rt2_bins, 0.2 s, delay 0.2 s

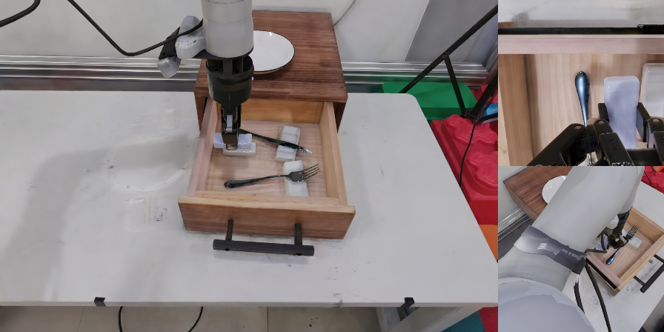R 537 7 135, 1 0 -100, 92 39 1, 31. Camera 113 -214 622, 59 25 -77, 41 -91 1

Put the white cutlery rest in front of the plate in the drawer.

0 129 128 119 128 128 128 255
